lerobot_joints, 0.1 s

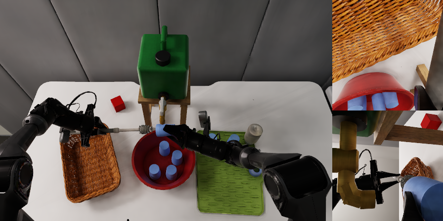R joints 19 112 -46 -55 -60 108, 359 0 193, 43 88 -19, -1 -20 -98, 37. L joints 7 101 -69 -33 55 -63, 377 237 147, 18 -43 -88, 98 2 19, 14. Camera -6 -23 896, 54 4 -84, 5 -100 -2
{"right_j1.pos": 18.9, "right_j2.pos": 112.4, "right_j3.pos": -46.2, "right_j4.pos": -55.2, "right_j5.pos": -60.1, "right_j6.pos": 107.9, "right_grip.pos": 37, "left_j1.pos": 7.0, "left_j2.pos": 101.0, "left_j3.pos": -69.1, "left_j4.pos": -33.2, "left_j5.pos": 55.1, "left_j6.pos": -62.9, "left_grip.pos": 14}

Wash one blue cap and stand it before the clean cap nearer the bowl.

{"right_j1.pos": 18.9, "right_j2.pos": 112.4, "right_j3.pos": -46.2, "right_j4.pos": -55.2, "right_j5.pos": -60.1, "right_j6.pos": 107.9, "right_grip.pos": 0, "left_j1.pos": 8.8, "left_j2.pos": 101.7, "left_j3.pos": -68.8, "left_j4.pos": -33.9, "left_j5.pos": 56.7, "left_j6.pos": -61.1, "left_grip.pos": 0}
